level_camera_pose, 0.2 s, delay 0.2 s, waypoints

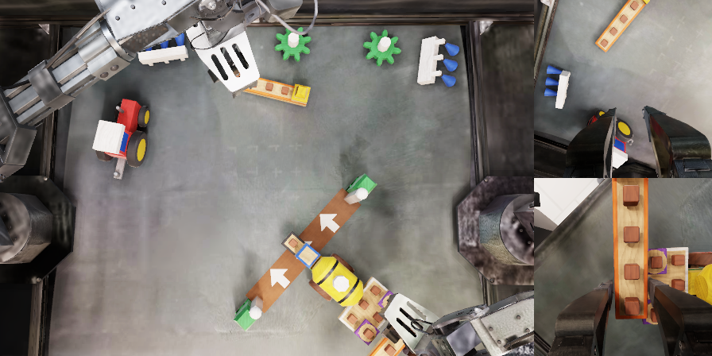R 206 737 -174, -24 94 -26, -73 0 68, 31. L -71 624 244, 2 100 1, 50 0 -87, 27. Camera 861, 0 99 12, 100 1 0
R552684206476594474427500568031 L482656311502600501550500413027

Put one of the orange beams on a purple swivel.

R552685206477594474426500568000 L482656311502600501550500413028
